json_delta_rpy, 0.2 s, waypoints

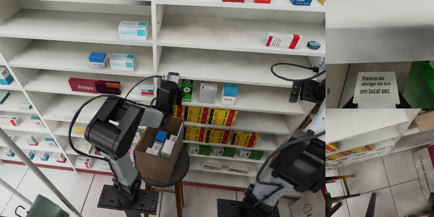R 259 -347 406, 45 -11 -89, -25 -97 -1, 98. L 422 100 281, 97 -3 -24, -3 -100 0, 27. Camera -265 55 886, 68 8 -73, 12 -99 0

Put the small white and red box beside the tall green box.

{"right": {"position": {"x": 0.2, "y": 0.1, "z": -0.2}, "rotation": {"roll": 0.0, "pitch": 0.0, "yaw": -0.1}}, "left": {"position": {"x": 0.7, "y": 4.4, "z": -10.8}, "rotation": {"roll": 0.1, "pitch": -0.3, "yaw": 1.5}, "grip": 0.24}}
